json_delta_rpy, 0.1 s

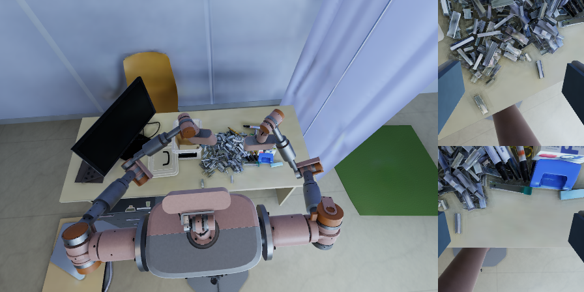R 435 -263 234, 18 -2 -98, -1 -100 1, 77. L 481 -22 233, 5 -31 -95, -34 -90 28, 63. Camera -108 -50 1261, 50 -2 -87, -8 -100 -2

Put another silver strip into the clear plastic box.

{"right": {"grip": 1.00}, "left": {"position": {"x": -1.1, "y": -2.5, "z": -3.6}, "rotation": {"roll": -0.2, "pitch": -0.4, "yaw": -1.4}}}
